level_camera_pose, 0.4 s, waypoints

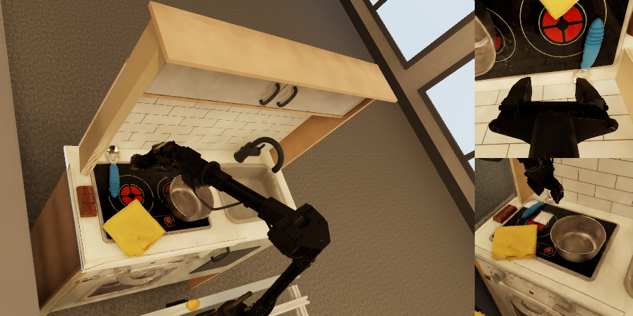R 239 711 511, -8 91 41, -98 1 -22, 56. Camera 790, 45 67 59, 83 -56 0
R560678378492591541402501478056

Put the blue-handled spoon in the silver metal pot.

R552683373490588546402500479044
